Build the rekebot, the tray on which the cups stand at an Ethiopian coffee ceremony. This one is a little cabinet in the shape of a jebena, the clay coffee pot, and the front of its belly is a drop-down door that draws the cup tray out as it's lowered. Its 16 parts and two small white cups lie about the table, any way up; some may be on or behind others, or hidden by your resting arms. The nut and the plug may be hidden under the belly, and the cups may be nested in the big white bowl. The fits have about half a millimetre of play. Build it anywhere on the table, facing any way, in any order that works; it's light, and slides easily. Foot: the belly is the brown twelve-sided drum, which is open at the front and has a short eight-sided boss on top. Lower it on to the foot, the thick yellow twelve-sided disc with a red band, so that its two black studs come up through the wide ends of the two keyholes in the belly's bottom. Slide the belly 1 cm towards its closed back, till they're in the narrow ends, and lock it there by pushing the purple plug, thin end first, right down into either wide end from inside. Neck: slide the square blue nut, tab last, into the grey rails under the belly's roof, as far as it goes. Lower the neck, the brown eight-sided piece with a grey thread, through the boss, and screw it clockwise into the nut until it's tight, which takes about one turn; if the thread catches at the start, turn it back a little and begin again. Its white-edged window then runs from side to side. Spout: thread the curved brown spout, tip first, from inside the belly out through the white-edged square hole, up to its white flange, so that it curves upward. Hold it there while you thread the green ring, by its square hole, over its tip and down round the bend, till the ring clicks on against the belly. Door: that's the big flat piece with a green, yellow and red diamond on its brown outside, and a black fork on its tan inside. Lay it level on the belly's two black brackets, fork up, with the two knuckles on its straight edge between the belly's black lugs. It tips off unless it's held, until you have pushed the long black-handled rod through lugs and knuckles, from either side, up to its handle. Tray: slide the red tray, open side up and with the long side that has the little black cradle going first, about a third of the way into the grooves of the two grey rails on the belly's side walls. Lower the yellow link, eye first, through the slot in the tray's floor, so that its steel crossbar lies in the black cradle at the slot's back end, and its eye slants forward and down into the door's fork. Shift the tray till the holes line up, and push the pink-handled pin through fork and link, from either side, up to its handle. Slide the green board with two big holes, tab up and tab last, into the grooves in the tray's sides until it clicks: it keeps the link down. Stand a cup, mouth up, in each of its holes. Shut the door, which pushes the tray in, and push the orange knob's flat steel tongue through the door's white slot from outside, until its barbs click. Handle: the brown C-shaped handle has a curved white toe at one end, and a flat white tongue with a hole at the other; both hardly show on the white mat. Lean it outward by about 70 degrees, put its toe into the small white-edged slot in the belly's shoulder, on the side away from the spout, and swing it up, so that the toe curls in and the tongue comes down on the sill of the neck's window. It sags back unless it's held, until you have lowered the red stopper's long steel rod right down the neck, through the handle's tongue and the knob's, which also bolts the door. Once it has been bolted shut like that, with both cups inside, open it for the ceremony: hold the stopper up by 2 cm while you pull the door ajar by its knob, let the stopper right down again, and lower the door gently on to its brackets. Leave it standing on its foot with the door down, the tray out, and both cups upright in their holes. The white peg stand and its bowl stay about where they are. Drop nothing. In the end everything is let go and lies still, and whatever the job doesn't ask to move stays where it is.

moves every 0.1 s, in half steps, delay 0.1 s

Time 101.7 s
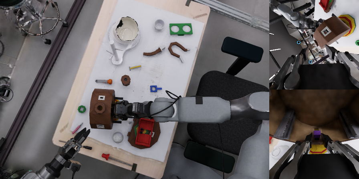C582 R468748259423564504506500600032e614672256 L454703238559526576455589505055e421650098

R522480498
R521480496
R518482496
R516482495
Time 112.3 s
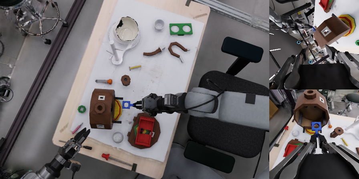C582 R498720263429571503504500600009e634630245 L454703238559526576455589505055e421650098

R479478485
R480480482
R481482488
R485490490
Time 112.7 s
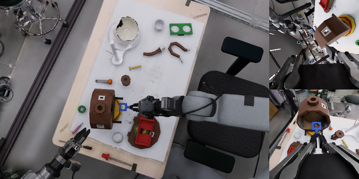C582 R495716260429570504505500600009e634632246 L454703238559526576455589505055e421650098

R487494494
R490494495
R491494496
R491496496
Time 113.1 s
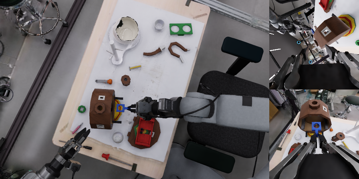C582 R493715259429570504505500600009e633633247 L454703238559526576455589505055e421650098

R491496496
R491494496
R489494497
R489494497
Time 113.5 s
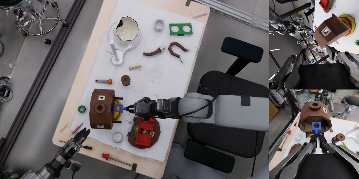C582 R491714259429570504505500600009e632635248 L454703238559526576455589505055e421650098

R491496496
R491496496
R491496496
R492496498
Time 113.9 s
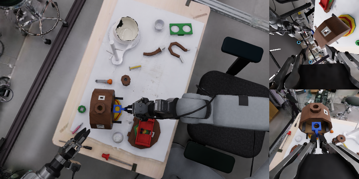C582 R489714258429570504505500600009e632636249 L454703238559526576455589505055e421650098

R496496498
R497498499
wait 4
R497500499
R495500499
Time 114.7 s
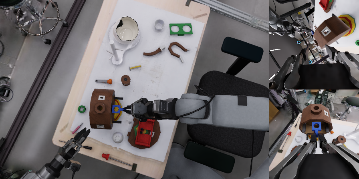C582 R488713258429570504505500600009e631637249 L454703238559526576455589505055e421650098

R495500499
hold
hold
hold
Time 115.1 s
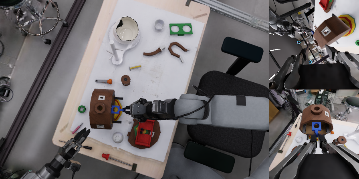C582 R488713258429570504505500600009e631638250 L454703238559526576455589505055e421650098

R501500502502502499491
hold
hold
hold
hold
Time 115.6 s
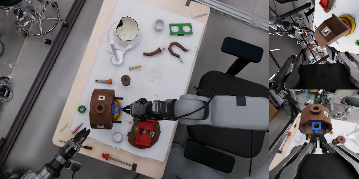C582 R488713258429570505506499600009e630638250 L454703238559526576455589505055e421650098

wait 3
R493498500
R487496501
R485496502
R487498506
R486498504
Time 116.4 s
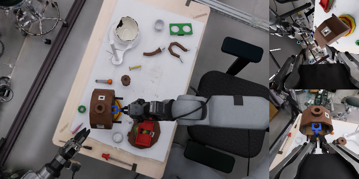C582 R485713257429570504505499600009e629641251 L454703238559526576455589505055e421650098

R486498504
R489498505
R489498505
R490498503
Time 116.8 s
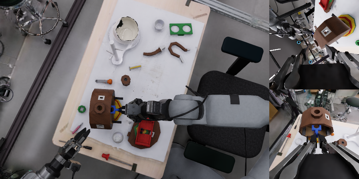C582 R483713258429570505506499600009e627643253 L454703238559526576455589505055e421650098

R490498503
R490500503
R489500502
R492498502
